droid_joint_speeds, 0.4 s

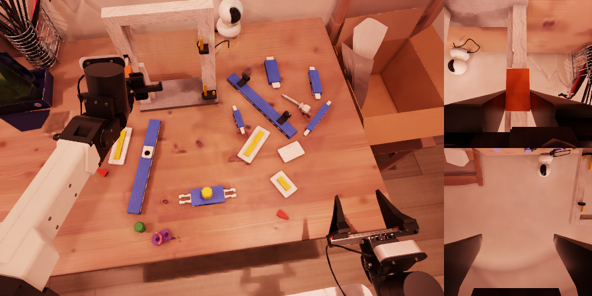R joints 0 1 0 -1 1 1, 246 -308 172, 100 -2 -4, 2 100 2, 88. L joints -19 119 103 -13 -15 -9, 593 144 218, 87 -3 -49, 3 100 -1, 28. Camera 152 -4 752, 40 -7 -91, -16 -99 0

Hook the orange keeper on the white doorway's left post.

[0.00, 0.00, 0.00, 0.00, 0.00, 0.00, 0.00, 0.02, 0.07, 0.10, -0.03, 0.02, 0.01, 1.00]
